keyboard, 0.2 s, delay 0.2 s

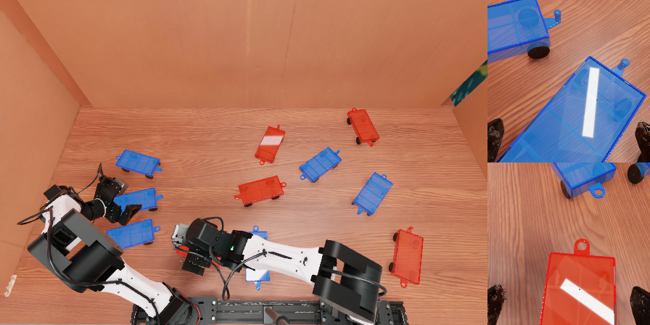R -176 802 153, -66 74 12, 22 3 98, 97. L -401 813 312, 43 71 56, 80 0 -61, 97. Camera 890, -2 88 48, 100 2 0

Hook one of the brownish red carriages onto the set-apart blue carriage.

R> a1 f7 e1
